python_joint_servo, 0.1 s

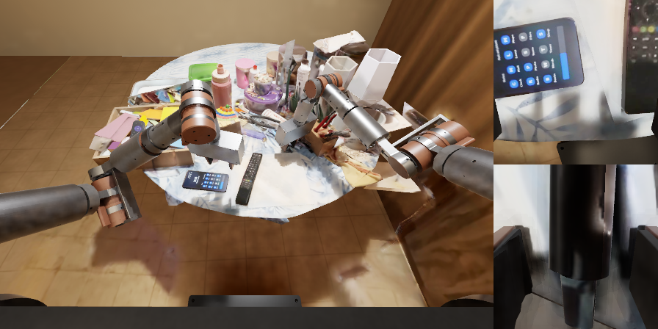R joints -32 82 61 -44 30 88 -6, 742 -174 20, 12 7 -99, 53 -85 0, 40. L joints -133 -100 147 -100 -24 121 -65, 550 73 155, 22 -6 -97, -28 -96 -1, 60. Torso joints 491. Base. Head 0 54. Camera 153 1 662, 61 -1 -80, 0 -100 1
right.servo_j([-0.565, 1.434, 1.073, -0.776, 0.531, 1.535, -0.106])
right.gripper.move(0.040)
left.servo_j([-2.330, -1.743, 2.561, -1.751, -0.426, 2.109, -1.138])
left.gripper.move(0.060)
torso.move(0.491)
base.move(0.000, 0.000, 0.000)
head.move(0.000, 0.948)

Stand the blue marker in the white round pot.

right.gripper.move(0.030)
head.move(0.000, 0.946)
